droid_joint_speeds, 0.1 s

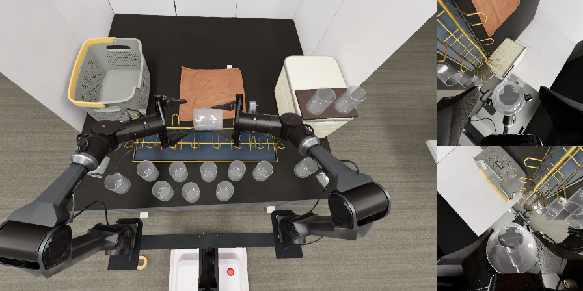R joints 17 90 -59 90 54 18, 329 -33 310, 29 93 -24, -68 2 -74, 67. L joints -9 82 -55 -83 48 -18, 333 72 312, 43 -84 -34, 59 -2 80, 100. Camera 0 0 850, 40 -6 -92, -5 -100 4

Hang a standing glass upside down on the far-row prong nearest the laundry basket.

[-0.01, 0.00, 0.01, 0.00, 0.01, -0.01, 0.44, 0.00, 0.00, 0.00, 0.00, 0.00, 0.00, 0.00]
